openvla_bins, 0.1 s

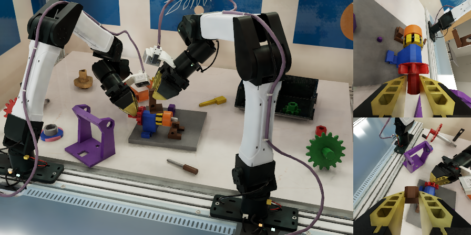R -54 -65 1204, -70 64 30, -13 -54 83, 24. L -122 -12 1338, 58 77 -27, -15 -22 -96, 20. Camera 756, 0 -85 -52

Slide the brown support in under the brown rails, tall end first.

136 128 136 129 135 133 0 128 128 128 128 128 128 0
